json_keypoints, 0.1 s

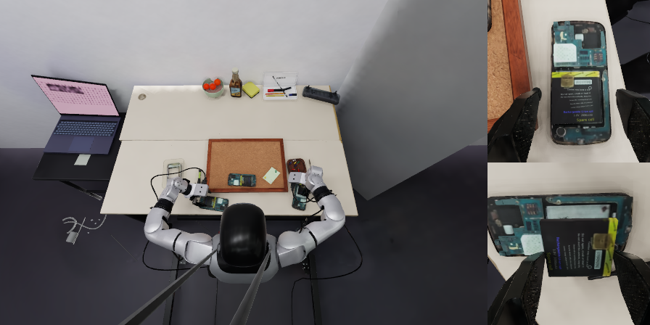R 281 -276 46, -4 0 -100, 96 -28 -4, 53. L 232 174 50, -12 -62 -77, -99 16 2, 60. Camera -46 -2 1002, 44 1 -90, 1 -100 -1
{"right": {"points": [285.5, -276.7, 165.6, 245.8, -266.2, 47.0, 316.3, -286.4, 44.3]}, "left": {"points": [245.9, 248.4, 143.0, 192.4, 180.0, 51.0, 271.2, 167.5, 49.2]}}

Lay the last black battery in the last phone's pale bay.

{"right": {"points": [286.5, -275.5, 159.7, 266.3, -270.4, 40.4, 297.9, -279.5, 39.2]}, "left": {"points": [246.0, 248.4, 142.9, 192.7, 179.9, 51.0, 270.9, 167.4, 49.1]}}
